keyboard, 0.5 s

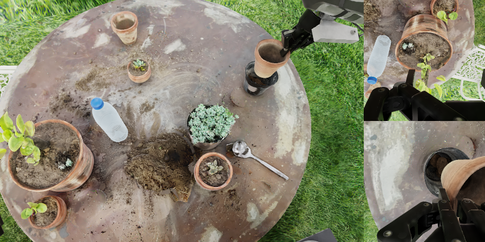R 346 647 546, -23 97 -4, -96 -23 -17, 12. L -354 452 5, -16 88 45, -93 2 -36, 89. Camera 841, 0 91 42, 100 0 0

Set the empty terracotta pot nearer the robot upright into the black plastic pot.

R> f39 w1 x12
